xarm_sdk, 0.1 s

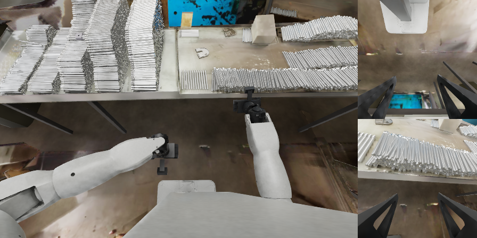R 591 -308 55, 77 -11 -63, 0 -98 17, 89. L 299 133 27, 0 -1 -100, 0 100 -1, 89. Base. Head 0 66. Camera 162 59 777, 40 0 -91, 0 -100 -1
right.set_servo_cartesian([591.4, -308.4, 54.6, 164.6, -49.0, 11.8])
right.set_gripper_position(840)
left.set_servo_cartesian([298.9, 132.8, 26.7, -179.7, 0.2, -179.7])
left.set_gripper_position(845)
base.move(0.0, 0.0, 0.0)
head.move(0.0, 66.0)

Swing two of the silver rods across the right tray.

right.set_servo_cartesian([591.4, -308.4, 68.8, 164.6, -49.0, 11.8])
left.set_servo_cartesian([298.9, 132.8, 40.8, -179.8, 0.2, -179.7])
left.set_gripper_position(843)
